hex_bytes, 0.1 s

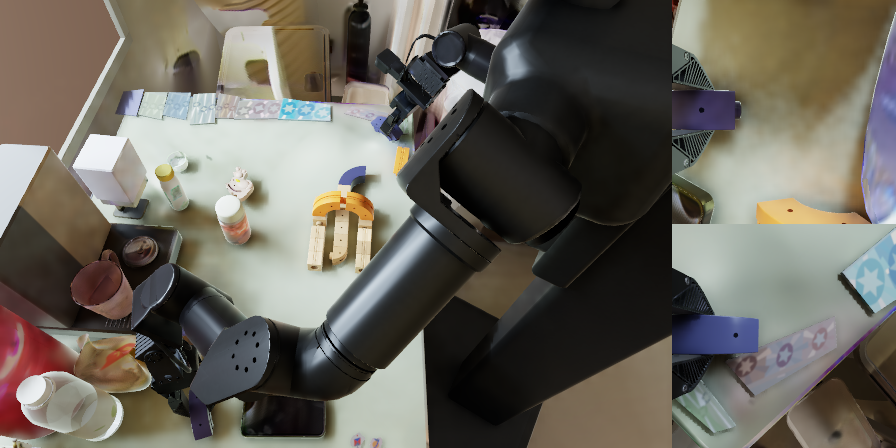R 154 955 923, -24 94 22, 68 0 73, 33. L -268 955 176, 9 96 -28, 96 -1 28, 33. Camera 986, 0 85 53, 100 0 0

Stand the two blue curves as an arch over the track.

8107F37FA80C805805C5B800800800800800800C5C
